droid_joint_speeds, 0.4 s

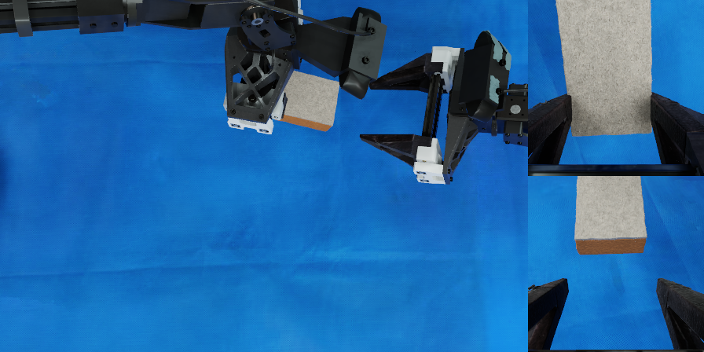R joints -12 -2 67 -1 -43 1, 75 -111 101, 18 91 -37, 98 -20 0, 63. L joints 13 21 -6 -2 70 25, 96 14 122, -2 -10 -99, -98 21 -1, 51. Camera -168 22 776, 23 0 -97, 1 -100 1

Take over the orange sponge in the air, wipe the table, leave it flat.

[0.02, 0.07, -0.09, 0.06, 0.06, -0.08, 0.01, 0.00, 0.00, 0.00, 0.00, 0.00, 0.00, 0.24]
